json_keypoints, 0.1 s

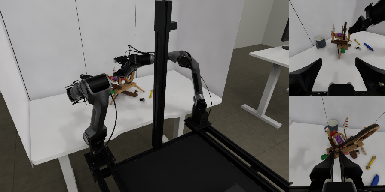R 348 43 199, 73 12 -68, 17 -99 0, 12. L 290 205 166, 65 -65 -40, -71 -71 -1, 100. Camera -711 420 705, 77 -40 -50, -46 -89 0
{"right": {"points": [260.4, 28.0, 280.5, 344.9, 58.6, 199.5, 350.2, 27.0, 199.4]}, "left": {"points": [212.2, 282.0, 214.3, 247.6, 162.4, 165.1, 332.5, 246.9, 166.4]}}

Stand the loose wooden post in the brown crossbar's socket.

{"right": {"points": [267.8, 28.9, 282.4, 356.7, 54.3, 205.2, 359.9, 34.1, 204.9]}, "left": {"points": [212.3, 282.0, 214.4, 247.6, 162.4, 165.1, 332.6, 246.9, 166.5]}}
